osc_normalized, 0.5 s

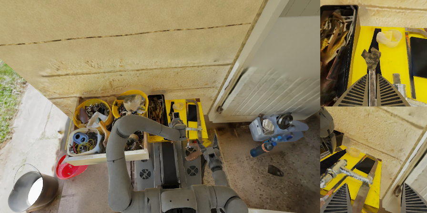R 361 -267 102, 93 -1 -38, 12 -93 33, 118. L 514 -58 65, 56 1 -83, 3 -100 0, 17. Camera 5 53 1199, 50 -1 -87, -6 -100 -2

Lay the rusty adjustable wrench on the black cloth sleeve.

[0.000, 0.000, 0.000, 0.000, 0.000, 0.000, -0.97, -0.001, 0.006, -0.143, 0.019, 0.000, 0.025, 1.00]
